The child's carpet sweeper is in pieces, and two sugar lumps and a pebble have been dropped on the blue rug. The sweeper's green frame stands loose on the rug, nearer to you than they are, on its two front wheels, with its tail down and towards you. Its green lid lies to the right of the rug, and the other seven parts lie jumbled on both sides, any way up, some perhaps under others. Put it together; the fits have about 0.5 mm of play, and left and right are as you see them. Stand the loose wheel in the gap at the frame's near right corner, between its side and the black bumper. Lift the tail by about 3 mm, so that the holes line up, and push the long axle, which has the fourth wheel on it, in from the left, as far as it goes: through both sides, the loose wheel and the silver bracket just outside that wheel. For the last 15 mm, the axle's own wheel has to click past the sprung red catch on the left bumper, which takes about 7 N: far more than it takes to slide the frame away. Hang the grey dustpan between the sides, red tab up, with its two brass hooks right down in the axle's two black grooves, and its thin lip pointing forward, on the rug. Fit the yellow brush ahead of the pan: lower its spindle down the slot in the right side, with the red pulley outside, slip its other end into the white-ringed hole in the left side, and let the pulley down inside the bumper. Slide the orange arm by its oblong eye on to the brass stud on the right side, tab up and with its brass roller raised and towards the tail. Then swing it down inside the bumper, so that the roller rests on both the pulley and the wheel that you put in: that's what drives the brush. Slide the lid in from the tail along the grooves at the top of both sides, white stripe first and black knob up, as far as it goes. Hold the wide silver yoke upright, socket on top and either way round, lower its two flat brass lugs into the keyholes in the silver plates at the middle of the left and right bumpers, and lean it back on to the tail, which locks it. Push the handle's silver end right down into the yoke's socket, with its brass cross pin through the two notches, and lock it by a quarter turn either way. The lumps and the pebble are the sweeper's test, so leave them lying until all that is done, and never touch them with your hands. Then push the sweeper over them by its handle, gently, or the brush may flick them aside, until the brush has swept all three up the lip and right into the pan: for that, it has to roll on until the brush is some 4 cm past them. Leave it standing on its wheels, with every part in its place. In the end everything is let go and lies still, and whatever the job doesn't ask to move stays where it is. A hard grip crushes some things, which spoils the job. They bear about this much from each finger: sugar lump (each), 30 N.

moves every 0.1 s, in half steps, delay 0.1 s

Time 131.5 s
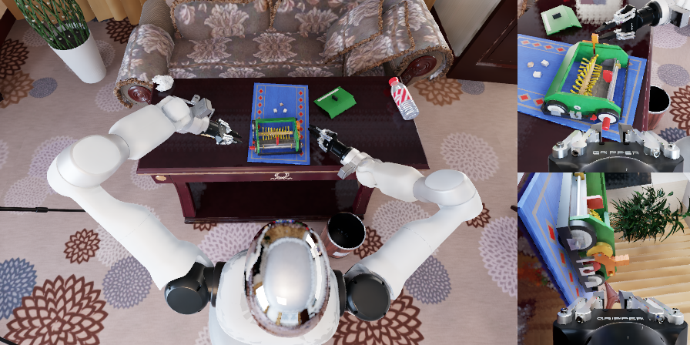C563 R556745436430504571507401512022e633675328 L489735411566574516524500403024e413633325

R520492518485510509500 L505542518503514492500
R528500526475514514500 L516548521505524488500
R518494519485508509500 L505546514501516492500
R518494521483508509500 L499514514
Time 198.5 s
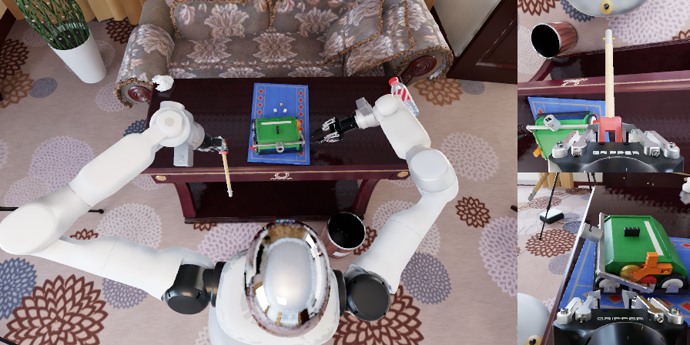C563 R557747420418557493491500600031e621673339 L476714386532589531405528515030e388651298

L500496502
hold
L494504500
L494506500
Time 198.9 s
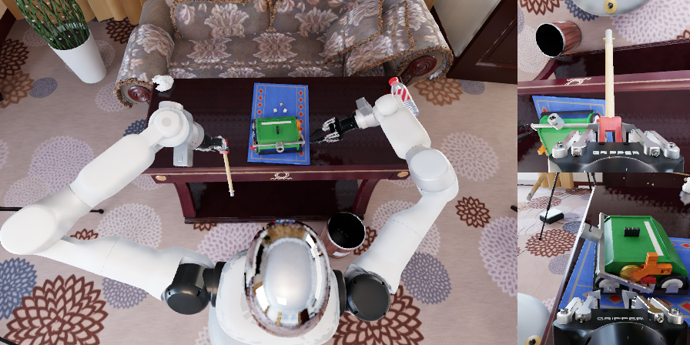C563 R557747420418557493491500600031e621673339 L477713386534589532406530516030e386655299

L494506500
L496504500
hold
hold
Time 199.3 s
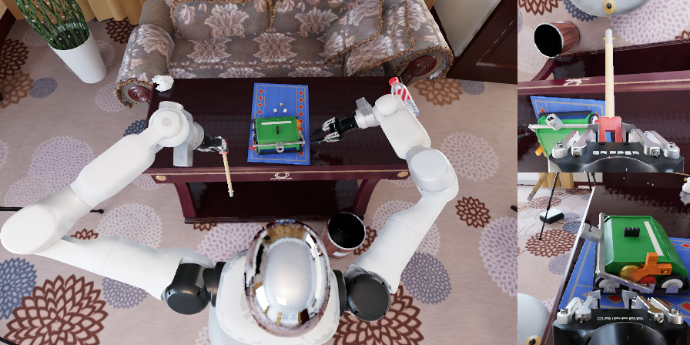C563 R557747420418557493491500600031e621673339 L476714386533589531406530515030e386656300

hold
hold
hold
R498500500
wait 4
L525484488507508491490
L548470476513516485490
L544478474509516487490
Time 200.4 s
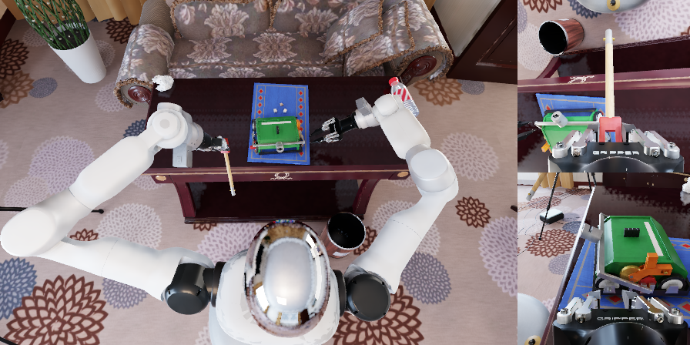C563 R556747420418557493491500600031e621673339 L479712386538586533407533518030e385658298

L548482472509518487490
L558480467513520485490
L540490471509516489490
L540496473509516489490e498492478
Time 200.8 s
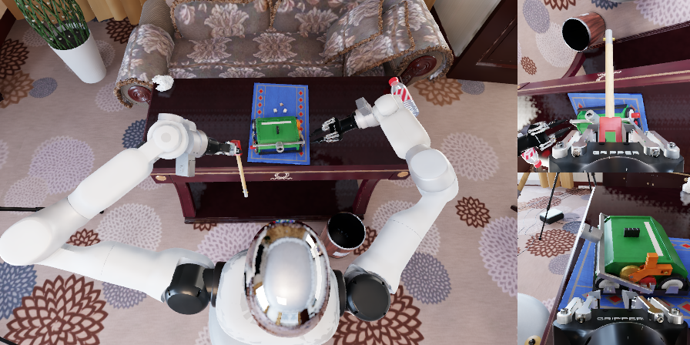C563 R556747420418557493491500600031e621673339 L489707381550579536414540531030e383661295

L556496467513520485490e495508484
L540500471507514489490
L542502471507514489490
L558496469513518485490
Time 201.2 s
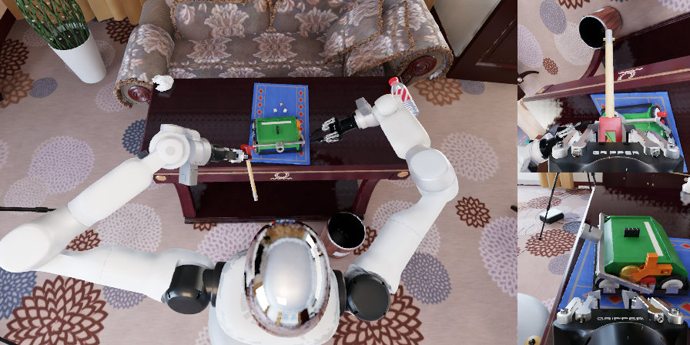C563 R556747420418557493491500600031e621673339 L498706376560571536422545543030e382662292

L544502470507514489490
L517504483529534512490
L502502496556558528490
L499506492565568537490
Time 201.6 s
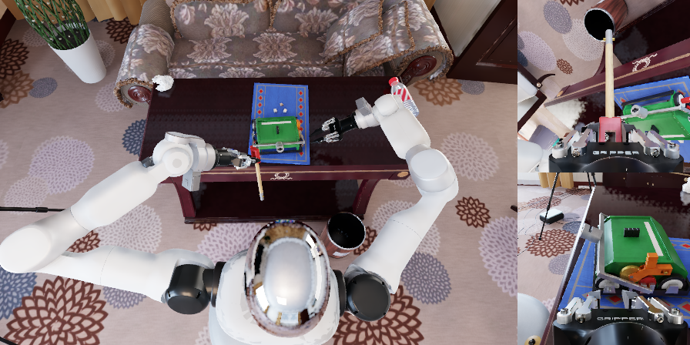C563 R556747420418557493491500600031e621673339 L504705373568565535432536564030e382664292

L496508494569570541490
L498508494574576542490
L498506494578580542490e511460493
L496508494580582546490e513452489
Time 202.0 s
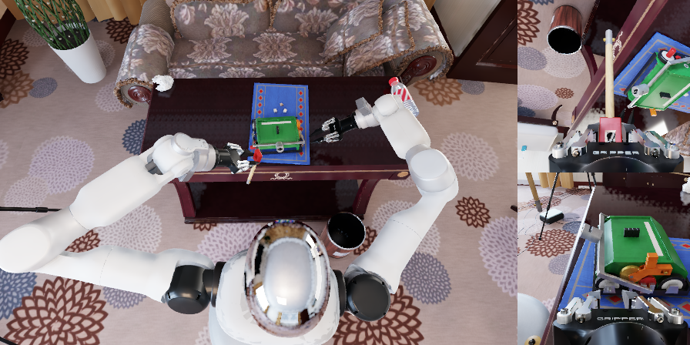C563 R556747420418557493491500600031e621673339 L505704373568564535464487593030e383660291

L491512491576578546490e511458491
L494508495567570541490
L498504498565564535490
L500502500565564535490
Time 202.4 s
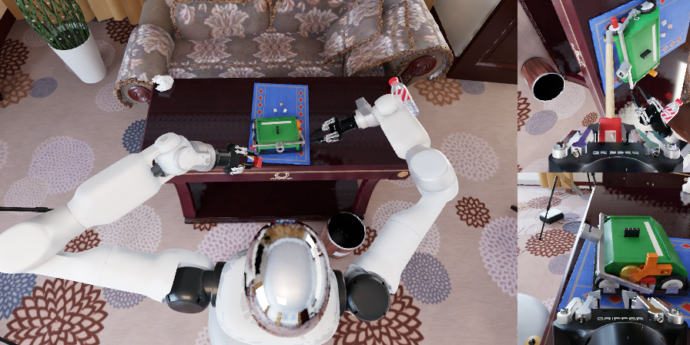C563 R556747420418557493491500600031e621673339 L504705372567566534525437573030e385654290

L500502496563564535490
L515506489533544533490
L531510481503522532490e565382531
L535512481495516535490e585366535
